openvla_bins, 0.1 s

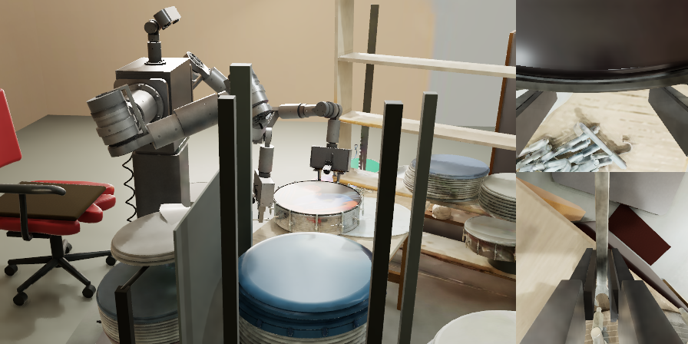R 9 163 1966, -8 95 30, -17 -31 94, 7. L 272 61 2177, -8 99 10, -93 -11 36, 63. Camera 861, 0 -94 -34

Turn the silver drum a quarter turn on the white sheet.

128 128 128 128 128 128 7 128 128 128 129 126 128 132
